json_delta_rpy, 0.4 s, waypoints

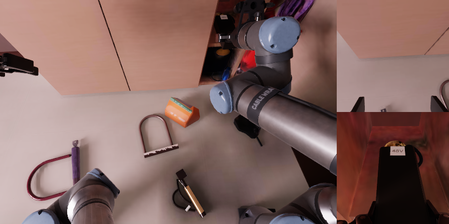R 648 -230 301, 77 7 -63, 9 -100 0, 65. L 373 384 408, 47 -2 -88, 1 -100 3, 88. Camera 72 -8 754, 48 2 -88, 1 -100 -1

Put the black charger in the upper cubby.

{"right": {"position": {"x": 24.2, "y": 1.8, "z": -2.2}, "rotation": {"roll": 0.0, "pitch": -0.4, "yaw": 0.0}, "grip": 0.91}}
